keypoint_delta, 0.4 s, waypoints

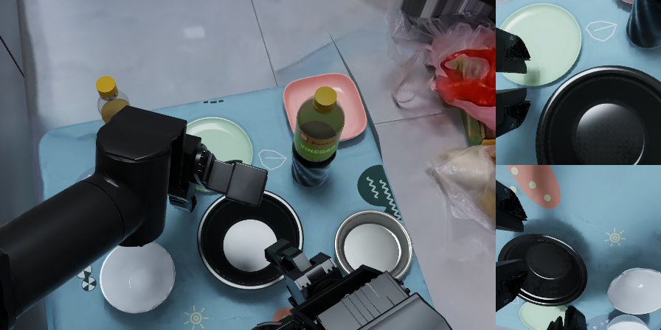R 52 827 215, -26 88 39, -47 -47 75, 34. L -85 883 380, 7 96 26, -28 27 -92, 19. Camera 921, 0 91 42, 100 0 0

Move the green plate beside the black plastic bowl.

R500500500502502497498498504 L502522500498501496501499504
